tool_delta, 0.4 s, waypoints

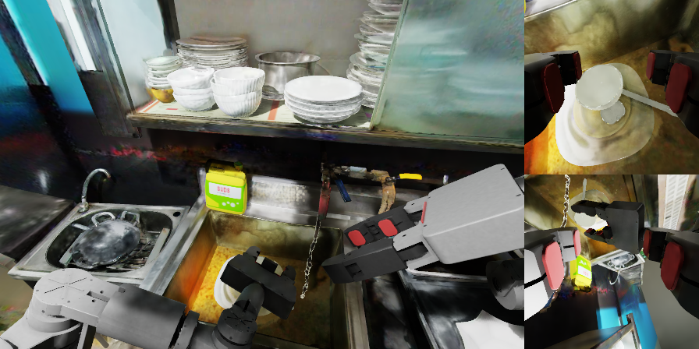R 168 426 323, -62 75 24, -57 -21 -79, 106. L 28 729 511, 16 67 73, 85 28 -45, 106. Base. Head 0 35. Camera 876, 0 58 81, 100 0 0

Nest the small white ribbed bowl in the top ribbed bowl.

R500500500500500500500 L489501516501501500470 B500500500
